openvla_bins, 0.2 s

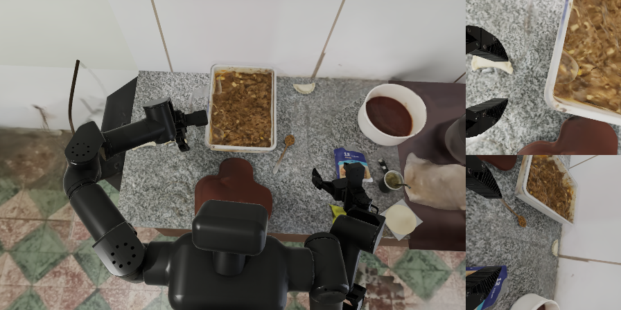R 341 40 1220, -18 -53 83, 98 -18 10, 105. L -193 -62 1372, 12 26 96, 18 94 -28, 63. Camera 1356, 1 -36 -93

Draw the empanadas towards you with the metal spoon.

128 128 128 128 128 128 255 114 121 141 122 124 140 154
